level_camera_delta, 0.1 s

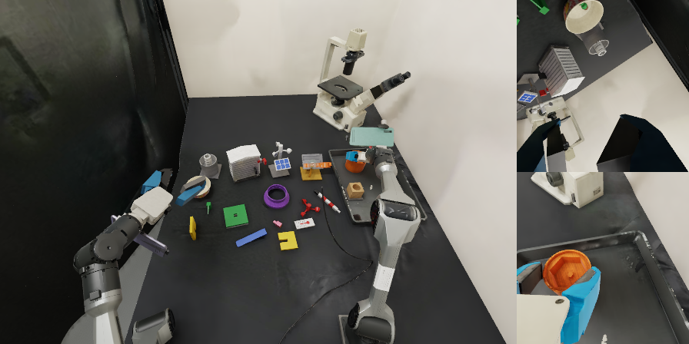R 446 787 767, 14 69 71, 98 2 -21, 78. L -266 575 446, 14 44 89, -81 -47 36, 103. Camera 858, -1 75 66, 100 1 0

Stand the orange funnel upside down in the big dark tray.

R505500497499500500489 L505509498497501498501
